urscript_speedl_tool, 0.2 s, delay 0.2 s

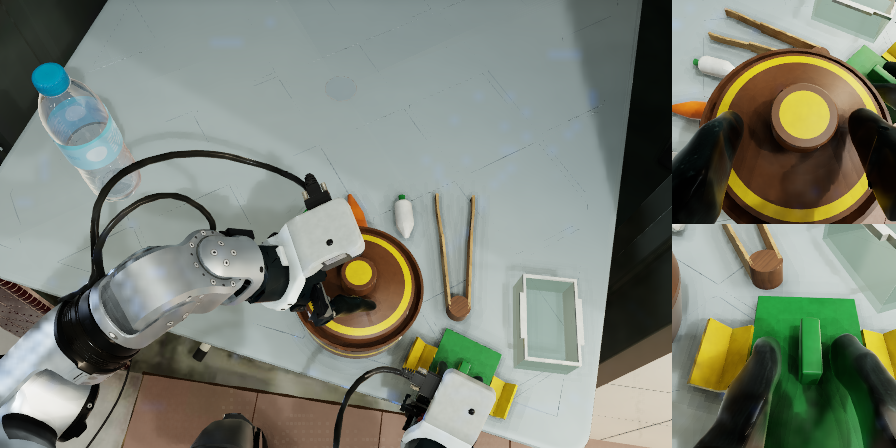R 131 659 131, 40 47 79, 89 0 -46, 25. L 15 557 216, 70 68 24, 32 0 -95, 59. Camera 681, 0 90 44, 100 0 0

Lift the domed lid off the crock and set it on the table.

speedl(in_tool([0.000, 0.000, 0.000, 0.00, 0.00, 0.00]), a=5) # right
rq_move(161) # right
speedl(in_tool([0.000, 0.001, 0.002, -0.01, 0.00, 0.03]), a=5) # left
rq_move(196) # left
